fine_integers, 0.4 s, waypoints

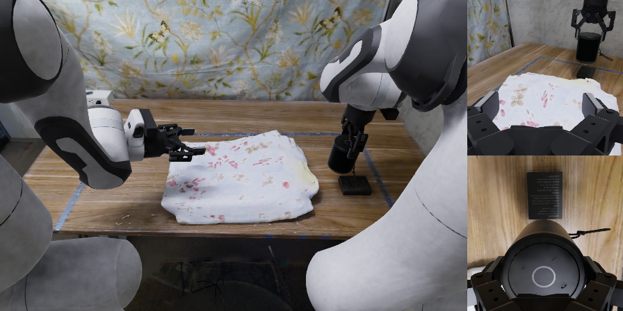R 482 -357 188, 0 0 -100, -100 2 0, 76. L 450 90 231, 41 -87 -27, -91 -43 1, 85. Camera -180 -13 766, 73 0 -68, 1 -100 1
48174,-35710,18837,22015,-22396,-38,7596,45037,8981,23096,17625,-11129,13354,8465

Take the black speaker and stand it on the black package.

48000,-35947,18758,21999,-22356,-144,3568,45344,8979,23137,17600,-11141,13466,8500
